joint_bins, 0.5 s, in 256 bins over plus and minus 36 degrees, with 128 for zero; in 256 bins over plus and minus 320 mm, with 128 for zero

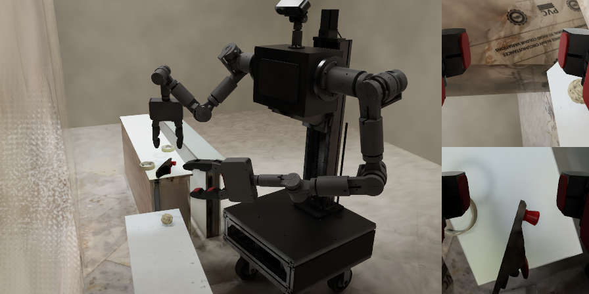R joints 137 -82 112 91 -35 -134 -104, 319 -724 615, -12 -22 -97, -84 54 -3, 106. L joints -80 -86 148 -86 64 -3 29, 489 -150 664, 46 -86 -20, -12 17 -98, 106. Torso joints 395. Base. Camera 1210 1172 1357, -52 -78 -34, -84 55 0

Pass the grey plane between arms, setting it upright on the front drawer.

128 128 128 128 128 128 128 255 128 128 128 128 128 128 128 255 128 138 131 130
